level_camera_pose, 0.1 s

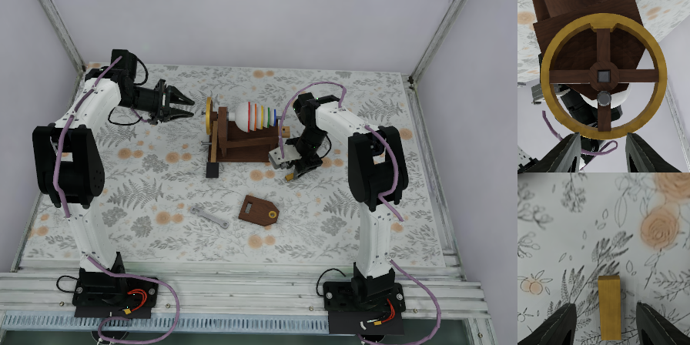R 127 919 527, -25 95 -17, -46 3 89, 39. L -157 760 619, 89 44 13, 1 -29 96, 30. Camera 956, 3 87 49, 100 -3 0
R532730382475595483454503589039 L461690405589544513501471596030

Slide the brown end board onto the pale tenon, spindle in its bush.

R525721371465593493480500598063
